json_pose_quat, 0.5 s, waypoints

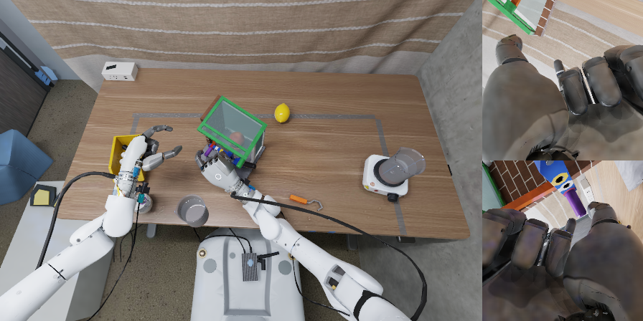R 526 150 90, 87 33 -36, -20 -43 -88, 26, tips -54 -144 236, -51 -178 236, -26 -143 137, -5 -145 133, 14 -152 126. L 513 226 220, 49 -75 -45, 86 49 13, 57, tips -66 136 219, -66 205 220, -29 154 120, -8 155 117, 11 162 110. Camera 146 2 863, 42 2 -91, 2 -100 -2
{"right": {"position": [0.526, 0.150, 0.090], "rotation": [0.403, -0.749, 0.349, -0.394], "gripper": 0.026, "thumb": [-0.054, -0.144, 0.236], "index": [-0.051, -0.178, 0.236], "middle": [-0.026, -0.143, 0.137], "ring": [-0.005, -0.145, 0.133], "little": [0.014, -0.152, 0.126]}, "left": {"position": [0.513, 0.226, 0.220], "rotation": [0.479, 0.456, 0.718, -0.215], "gripper": 0.057, "thumb": [-0.066, 0.136, 0.219], "index": [-0.066, 0.205, 0.220], "middle": [-0.029, 0.154, 0.120], "ring": [-0.008, 0.155, 0.117], "little": [0.011, 0.162, 0.110]}}

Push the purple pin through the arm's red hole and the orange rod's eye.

{"right": {"position": [0.476, 0.145, 0.119], "rotation": [0.404, -0.778, 0.289, -0.384], "gripper": 0.036, "thumb": [-0.056, -0.140, 0.237], "index": [-0.053, -0.183, 0.238], "little": [0.014, -0.152, 0.125]}, "left": {"position": [0.513, 0.227, 0.220], "rotation": [0.479, 0.455, 0.719, -0.215], "gripper": 0.060, "index": [-0.065, 0.205, 0.220]}}
